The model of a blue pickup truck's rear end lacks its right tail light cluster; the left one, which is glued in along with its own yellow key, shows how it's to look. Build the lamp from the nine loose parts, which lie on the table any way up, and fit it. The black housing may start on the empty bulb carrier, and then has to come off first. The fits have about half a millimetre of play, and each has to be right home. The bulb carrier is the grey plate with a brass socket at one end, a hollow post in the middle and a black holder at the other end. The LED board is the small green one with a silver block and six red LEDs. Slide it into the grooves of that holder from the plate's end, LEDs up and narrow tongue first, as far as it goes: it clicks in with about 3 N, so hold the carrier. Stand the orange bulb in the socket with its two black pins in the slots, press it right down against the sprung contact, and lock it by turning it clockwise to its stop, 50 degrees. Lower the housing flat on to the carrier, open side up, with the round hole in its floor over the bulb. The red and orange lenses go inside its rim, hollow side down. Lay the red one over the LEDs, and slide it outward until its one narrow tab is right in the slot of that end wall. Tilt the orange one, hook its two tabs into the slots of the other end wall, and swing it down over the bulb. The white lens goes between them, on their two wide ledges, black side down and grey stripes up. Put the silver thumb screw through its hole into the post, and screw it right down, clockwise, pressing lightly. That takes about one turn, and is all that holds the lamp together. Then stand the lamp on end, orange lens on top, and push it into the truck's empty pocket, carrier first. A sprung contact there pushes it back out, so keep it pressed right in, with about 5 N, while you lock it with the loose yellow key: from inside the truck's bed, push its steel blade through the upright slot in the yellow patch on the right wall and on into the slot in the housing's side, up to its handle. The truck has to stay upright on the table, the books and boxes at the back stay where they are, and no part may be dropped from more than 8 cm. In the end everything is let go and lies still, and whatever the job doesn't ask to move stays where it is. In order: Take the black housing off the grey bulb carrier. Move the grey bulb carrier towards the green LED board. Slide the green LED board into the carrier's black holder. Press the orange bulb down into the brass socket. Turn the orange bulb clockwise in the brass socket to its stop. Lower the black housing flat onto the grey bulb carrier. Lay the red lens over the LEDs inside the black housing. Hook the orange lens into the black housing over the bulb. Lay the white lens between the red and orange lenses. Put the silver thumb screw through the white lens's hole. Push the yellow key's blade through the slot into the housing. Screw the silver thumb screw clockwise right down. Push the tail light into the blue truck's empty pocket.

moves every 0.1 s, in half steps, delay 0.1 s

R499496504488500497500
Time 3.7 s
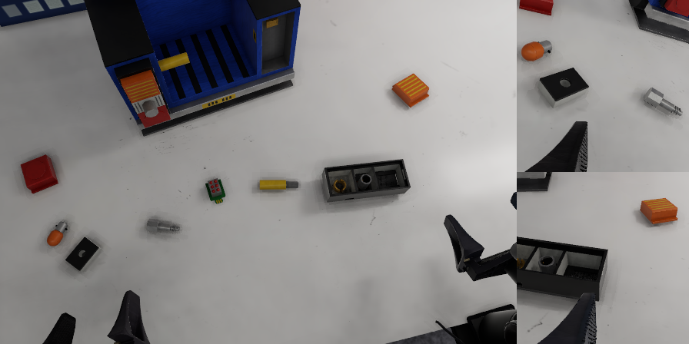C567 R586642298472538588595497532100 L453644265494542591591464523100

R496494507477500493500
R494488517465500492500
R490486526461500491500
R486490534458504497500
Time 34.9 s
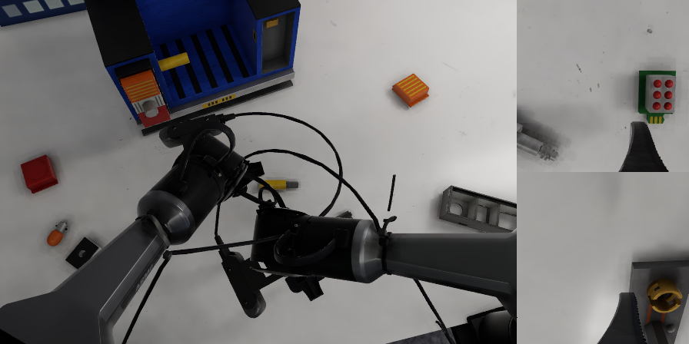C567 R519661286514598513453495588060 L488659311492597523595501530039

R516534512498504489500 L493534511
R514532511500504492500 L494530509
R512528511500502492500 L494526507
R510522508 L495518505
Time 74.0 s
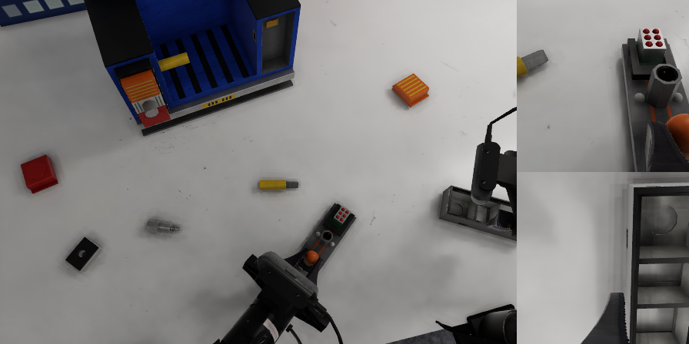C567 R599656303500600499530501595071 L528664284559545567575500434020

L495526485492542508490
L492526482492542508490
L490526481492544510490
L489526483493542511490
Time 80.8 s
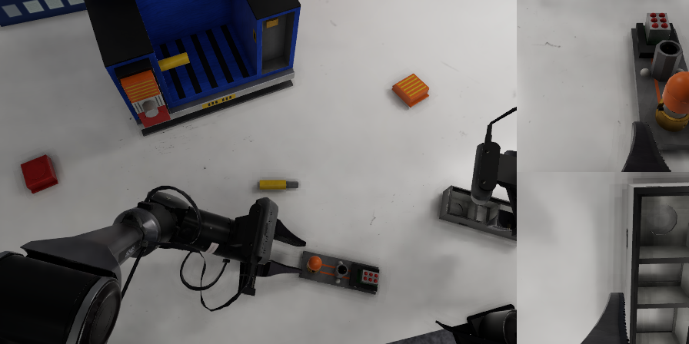C567 R599656303500600499530501595071 L523664283587548484480504402037

L510496529507490504500
L518494555517482506500
L521490580525472510500
L522488595528466512500
L516492575522474511500
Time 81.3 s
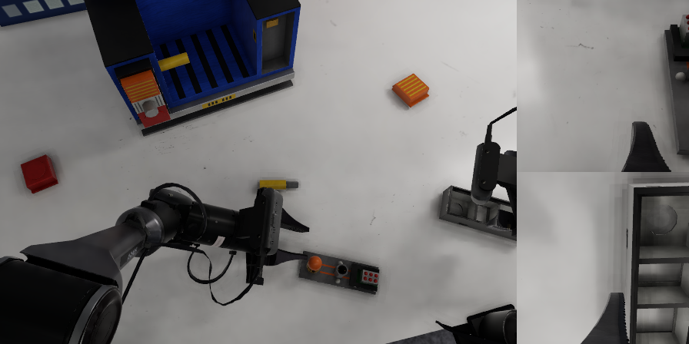C567 R599656303500600499530501595071 L525662292586551499492512401037

L514486577520472511500
L512480583522470511500
L509482570519474508500
L506476575519470508500
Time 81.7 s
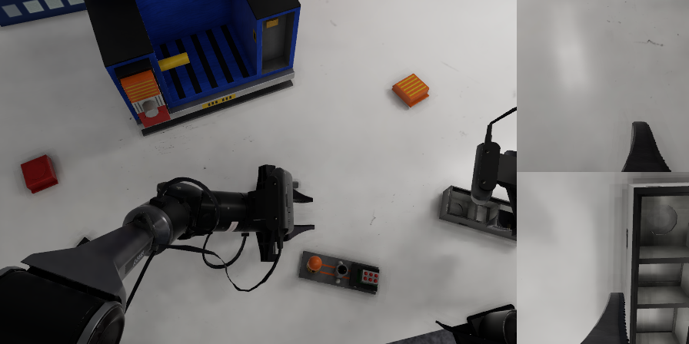C567 R599656303500600499530501595071 L527660303582554517505523403037

L505470579520466511500
L504474566516472510500
L501470568514468509500
L498466575514462509500
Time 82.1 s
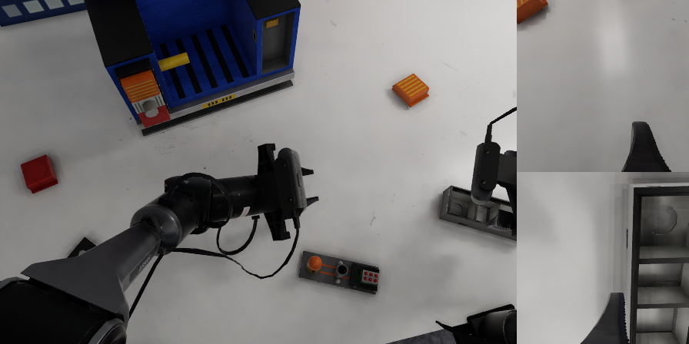C567 R599656303500600499530501595071 L528657313576556533518531407037

L495462579512454511500
L489460577510450510500
L485464566504450509500
L481466559500448508500
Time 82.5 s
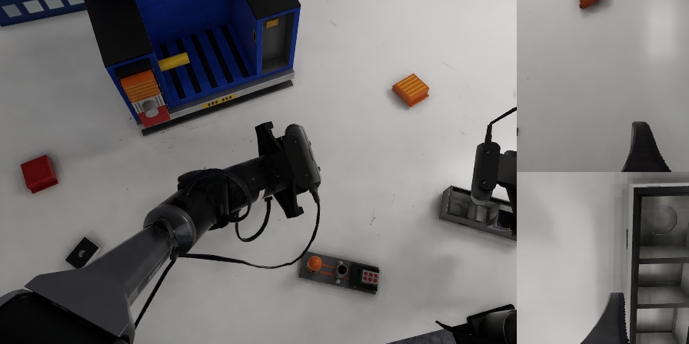C567 R599656303500600499530501595071 L527651324562557554538538416037

L478472544494450509500
L479476532490450510500
L478482516484452509500
L481486504480452508500
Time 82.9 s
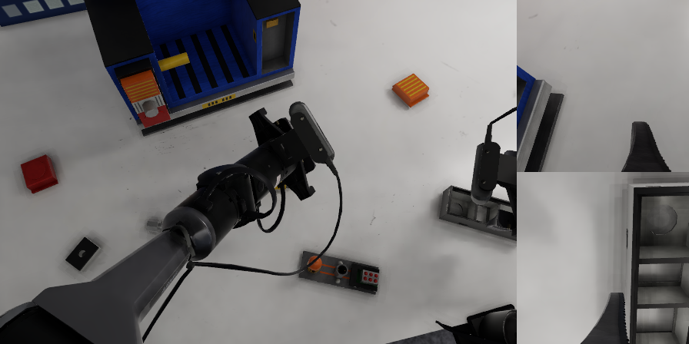C567 R599656303500600499530501595071 L525648330543563565557537427037

L483494486474456506500
L486500472470460508500
L492510455465462509500
L494518445463466510500
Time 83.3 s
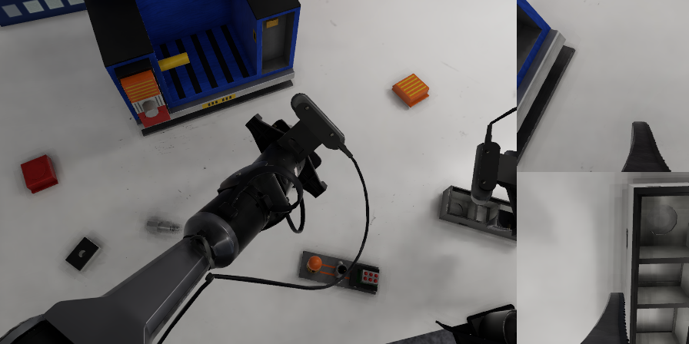C567 R599656303500600499530501595071 L522649326525574563571530436037

L499522430459470509500
L503526423457474509500
L509526414455478508500
L512526410455482510500
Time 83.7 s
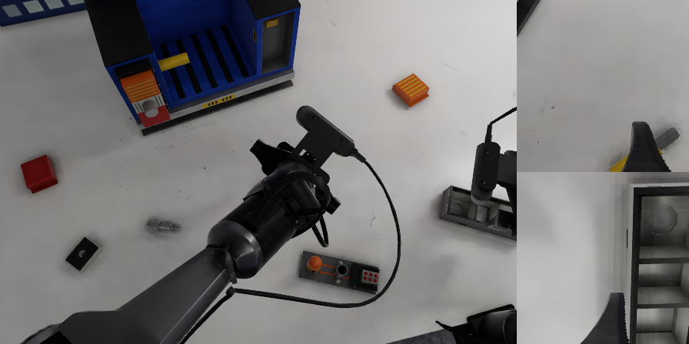C567 R599656303500600499530501595071 L523652314514587547580519443037

L509520434467490509500
L507520432467492511500
L509520424465494511500
L509516432469496510500
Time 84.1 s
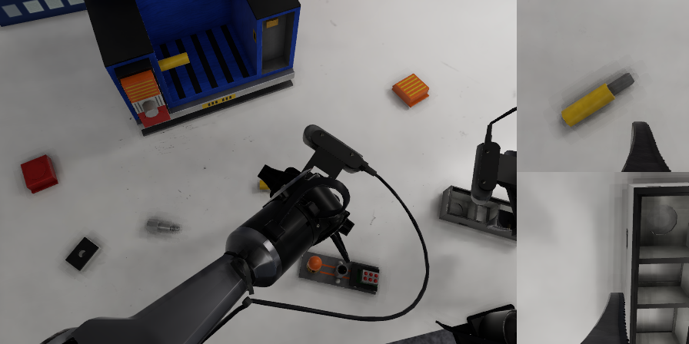C567 R599656303500600499530501595071 L525654303508595531583511445037

L510512428467498509500
L509508430469498510500
L507506432471498510500
L504504446477500509500
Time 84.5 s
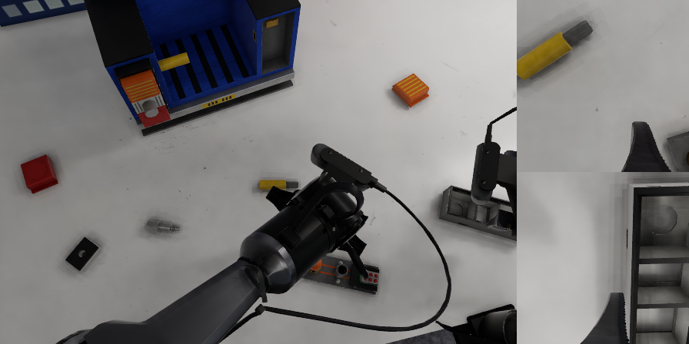C567 R599656303500600499530501595071 L527655292506598516583505445037

L502504455482500508500
L502502462484500507500
L502502466484502507500
L501502469486502507500
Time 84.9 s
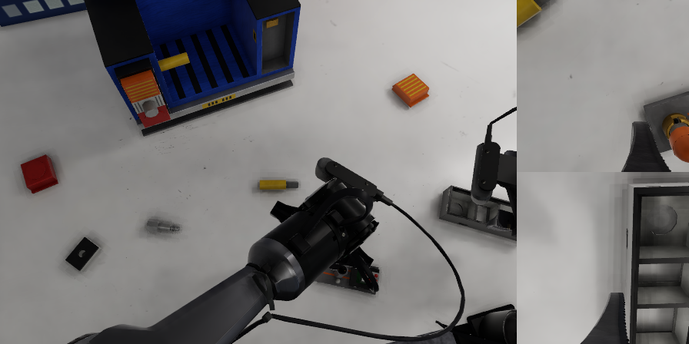C567 R599656303500600499530501595071 L528655287504599509583502445037

L500502471488502508500
L502502474488502506500
L502500474488502506500
L501500476488502506500
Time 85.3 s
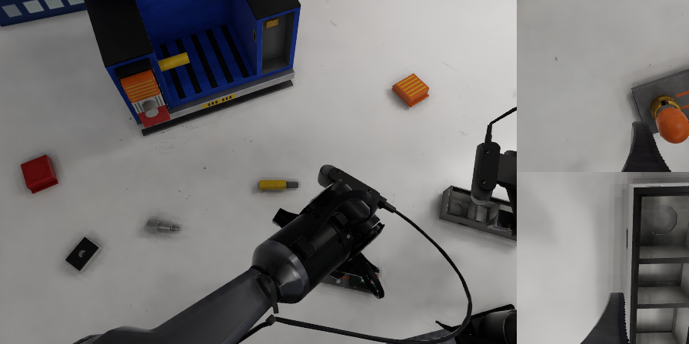C567 R599656303500600499530501595071 L528655284503600504583500445037

L500502480490502506500
L499502485493502505500
L498504489495500505500
L497504493497500505500
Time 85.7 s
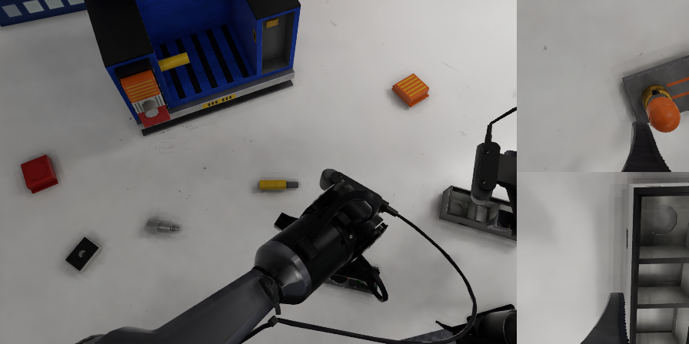C567 R599656303500600499530501595071 L529654282503600501583498445037

L497504493497500505500
L497502493497502505500
L497502495
hold
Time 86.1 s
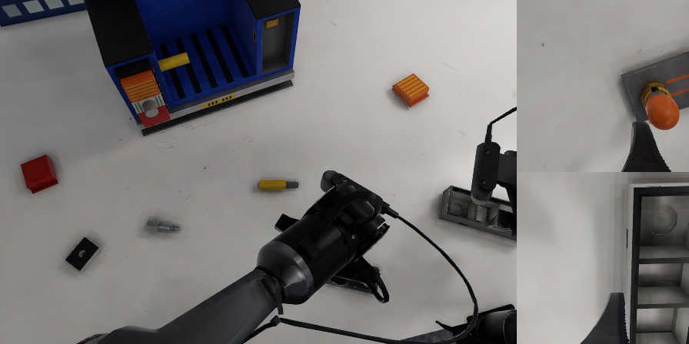C567 R599656303500600499530501595071 L528655281501600500583499444037

hold
hold
hold
L498504502502490500500
L498508502502478502500
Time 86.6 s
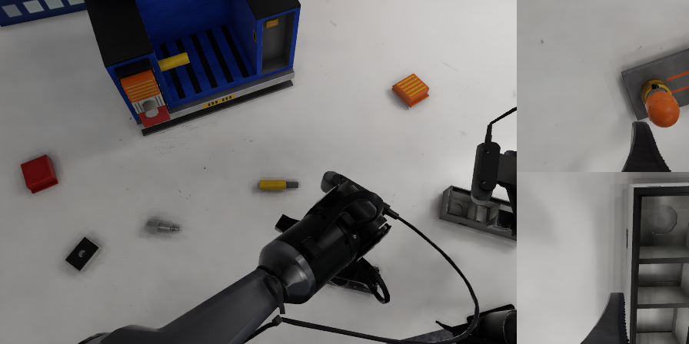C567 R599656303500600499530501595071 L528655281501600499583499444037

L498522502502472502500
L497530503500472502500
L497534503500476500500
L499524506502484498500
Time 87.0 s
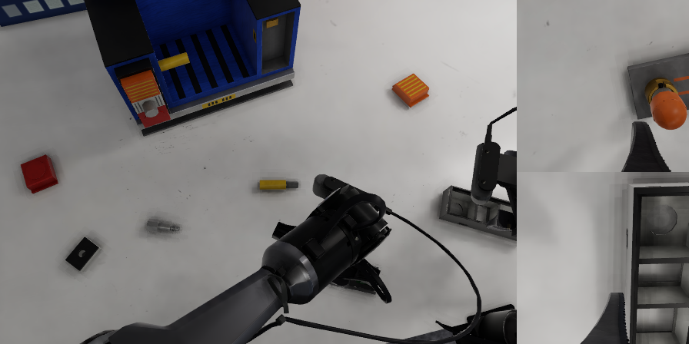C567 R599656303500600499530501595071 L528658280498600498590501457037

L501520506502490498500
L503520505
L503522505
L503522503502500498500
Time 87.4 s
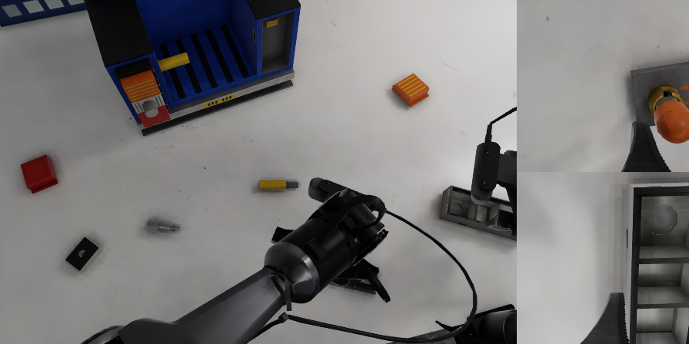C567 R599656303500600499530501595071 L528661280498600498592501461037

L503522503
L503518503
L502512502
L500508502
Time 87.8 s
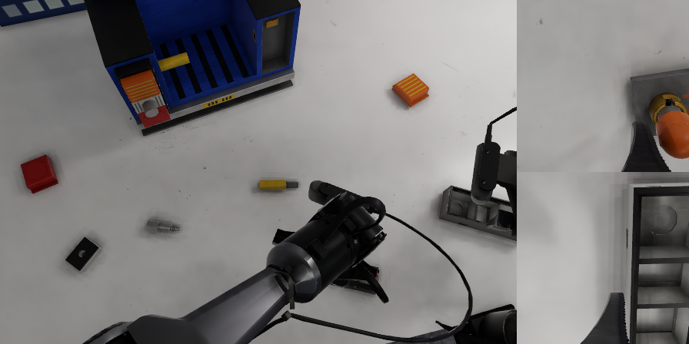C567 R599656303500600499530501595071 L528663280499600499592501460037

L500506502
L499504504
L499504504
L500502502
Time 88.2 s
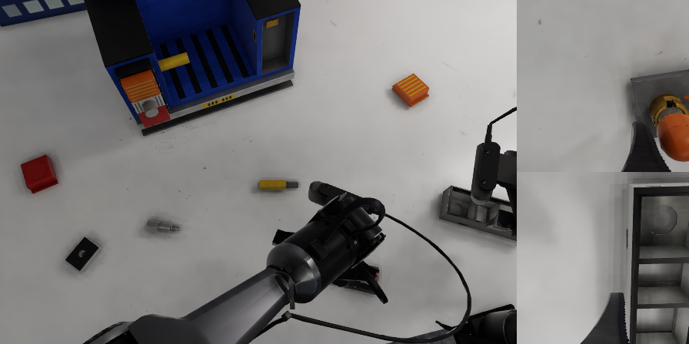C567 R599656303500600499530501595071 L528663280499600499592501460037

L500502502500500498473
L500500502500498498473
L500498502500500498485
L500498502500500498490
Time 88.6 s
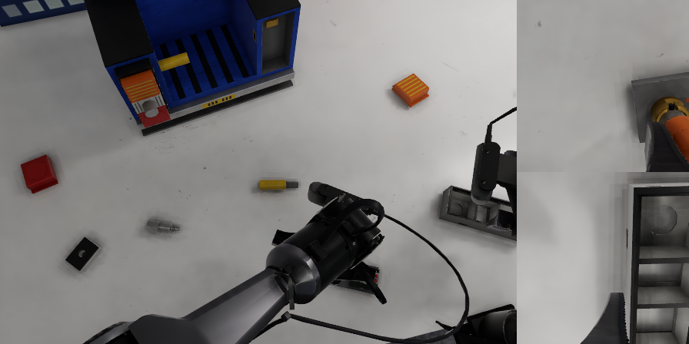C567 R599656303500600499530501595071 L528664280499600499592501460020

L500498502500500498490
L500498500500498498490
hold
hold
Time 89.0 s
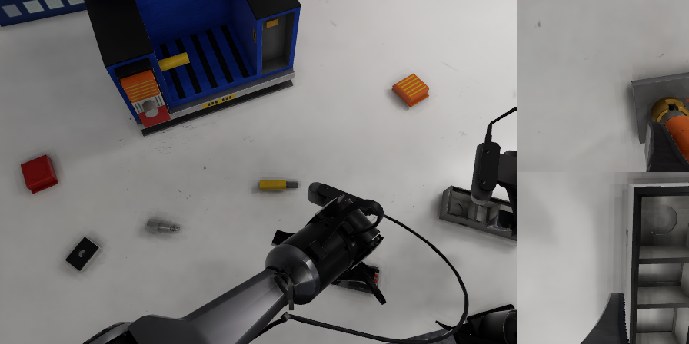C567 R599656303500600499530501595071 L528664280499600500592500460020

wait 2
L500502502500504502490
L499506504501506504490
L499510504502506502490
L499514504
L497518505
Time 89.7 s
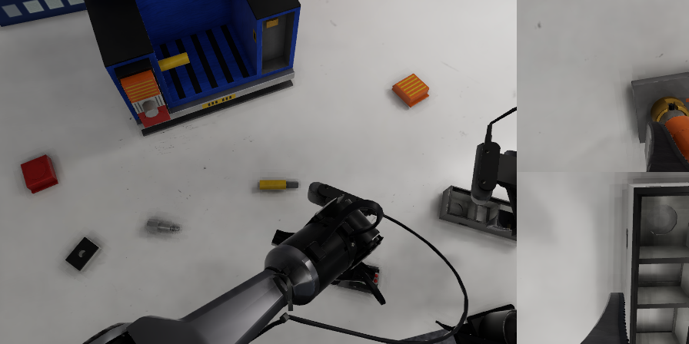C567 R599656303500600499530501595071 L528664280500600500591500459020

L497522503
L498526500
L500526498
L500522500
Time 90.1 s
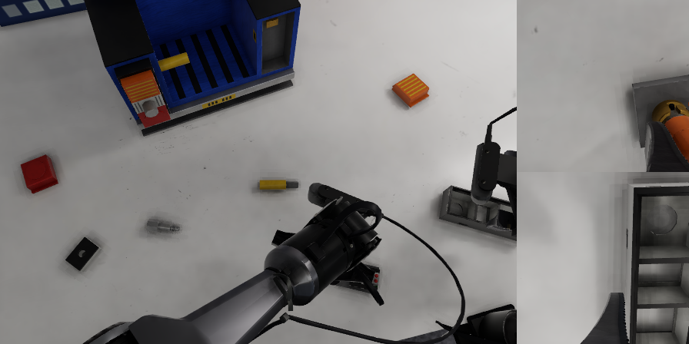C567 R599656303500600499530501595071 L528665281500600501591500459020

L500520500
L498520500
L498520502
L498520502
L498520500
L498520500
L498518502
L498522500
L498524500
L498524500
L498524500
L498524500497514503490
L498524500497528503490
L498524500499538504490
L498524498500542502490
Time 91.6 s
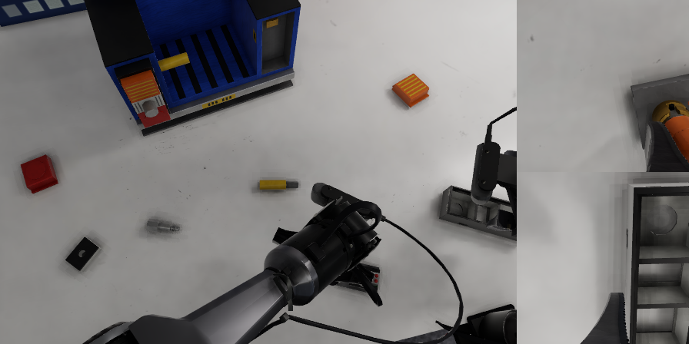C567 R599656303500600499530501595071 L528665281500600501586500449020

L498524498498544502490
L497524497497544503490
L497524495497544503490
L497524495497542503490
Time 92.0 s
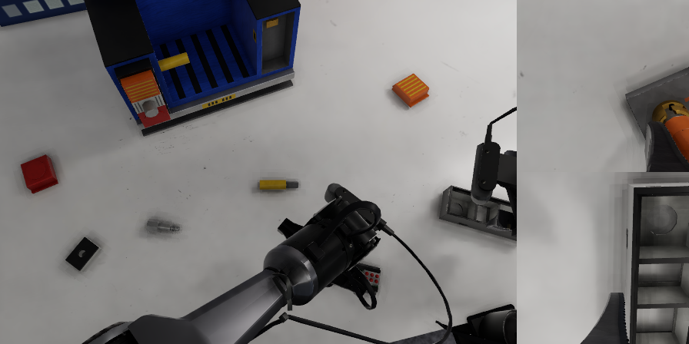C567 R599656303500600499530501595071 L529665281501600501573500432020

L497524495497544503490
L497524495497544503490
L495524495497544503490
L495524495495542503490
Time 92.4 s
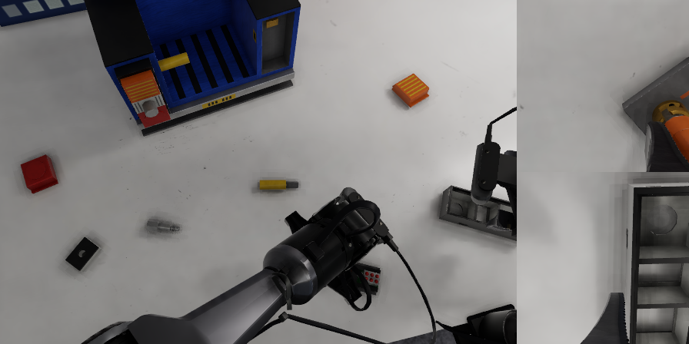C567 R599656303500600499530501595071 L528665281501600501553501415020

L495524493495542503490
L495524493495542503490
L495524493495542503490
L495524493495542503490
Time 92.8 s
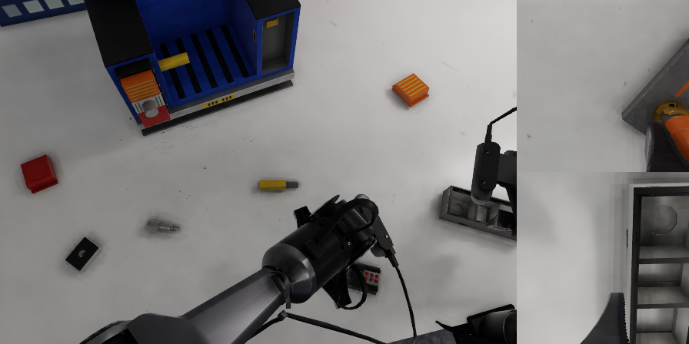C567 R599656303500600499530501595071 L528665281501600501531501405020

L495524493495542503490
L495524493495542503490
L495524493495528503490
L494524490495516503490
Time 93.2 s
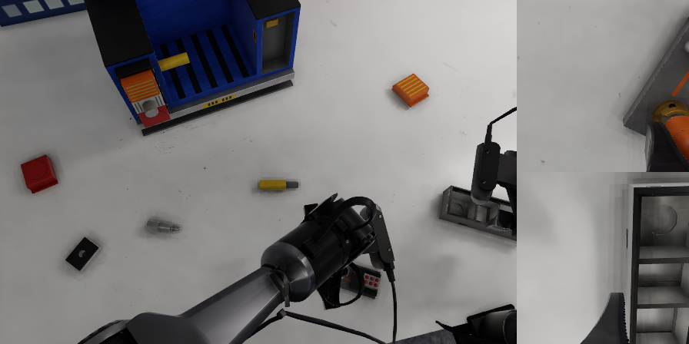C567 R599656303500600499530501595071 L528665281502600501510501401020

L494524490495506505490
L494524490495504505490
L494524490493502505490
L492524490493502505490
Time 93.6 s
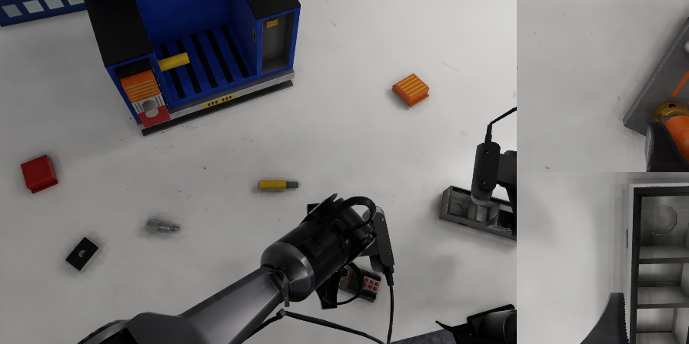C567 R599656303500600499530501595071 L528665281502600501508501400020

L492524490495502505490
L492524490495502505490
L494524490495502505490
L492524490495500505490
R500520500498500498500 L492524492495500505490
R500540500498498498500 L492524492495500505490
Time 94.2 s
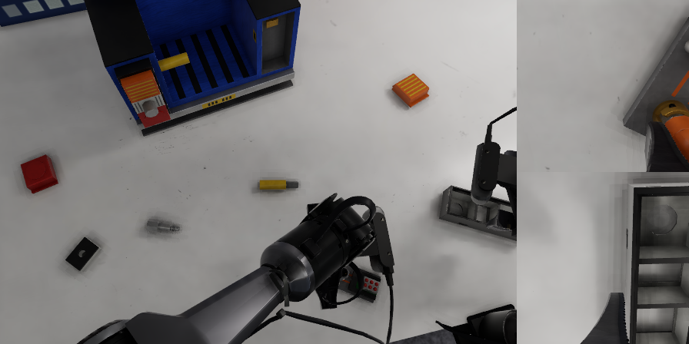C567 R599657303500600500530501595071 L528665281502600501508501400020

R500538500 L492524490495500505490
R502538500 L492524490495502505490
R502536502 L492524490493500505490
R502538502 L492524492495500505490
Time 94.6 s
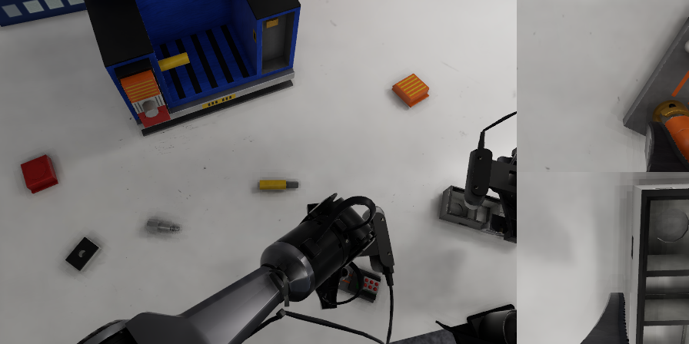C567 R599663303500600499531501595071 L528665281502600501508501400020

R502534500 L492524490495502505490
R502526500 L492524490495502505490
R502522500 L492524490495500505490
R502522502 L492524490495500505490
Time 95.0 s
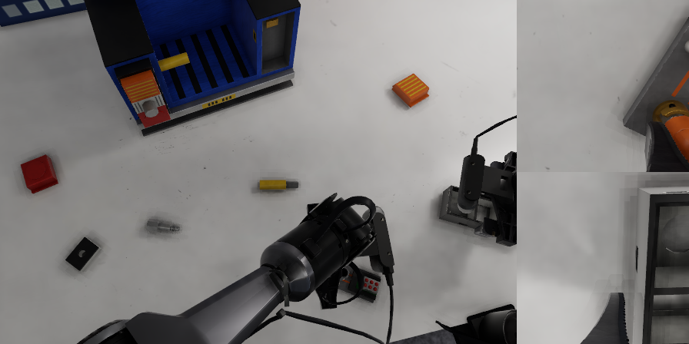C567 R599667303500600499531501595071 L528665281502600501508501400020

R500522502 L492524490495500505490
R500522500 L492524492493500505490
R500520500 L492524492493500505490
R500514500 L492524490495502505490
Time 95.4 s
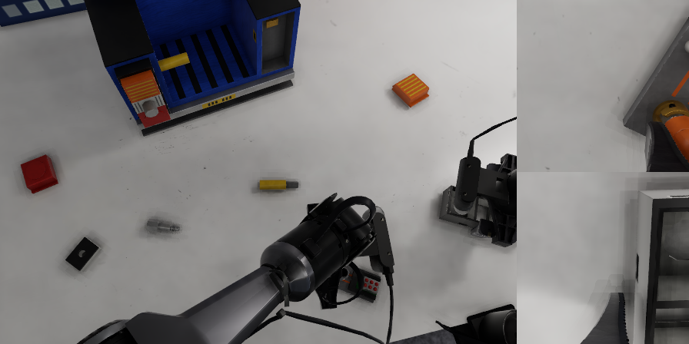C567 R599669303500600499531501595071 L528665281502600501508501400020

R500510500 L492524490495502505490
R500506500 L494524490495502505490
R500506498 L492524490495500505490
R500506498 L492524490495500505490
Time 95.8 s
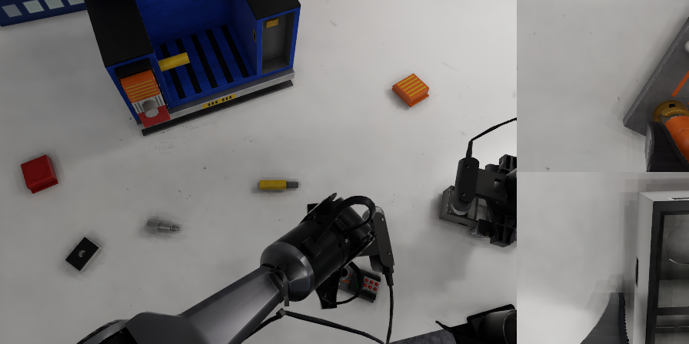C567 R599670303500600499531501595071 L528665281502600501508501400020

R500506498 L492524492495500505490
R500504498500498500469 L492524492495500505490
R500502498500500500469 L492524490495500505490
R500502500500500500483 L492524490495500505490
R500500500500500500489 L492524490495500505490
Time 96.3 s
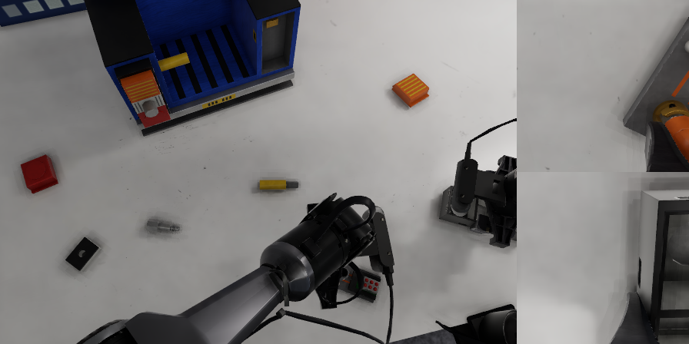C567 R599671303500600499530501595052 L528665281502600501508501400020

R500500500500500500489 L492524492495500505490
R500500500500500500489 L492524492495500505490
L492524492495500505490
L492524490495500505490
L492524490495500505490
L492524490495500505490
L492524492495500505490
L492524492495500505490
L492524492495500505490
L492524490495500505490
L497508495497500503490
L500494502500500500490
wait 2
L500498500500500502518
L500498498500500502518
L500498500500500502511
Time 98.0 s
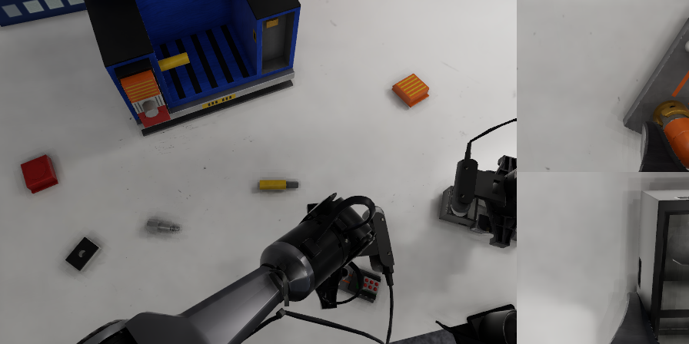C567 R599671303500600499530501595052 L528665281502600501508501400036

hold
hold
hold
hold
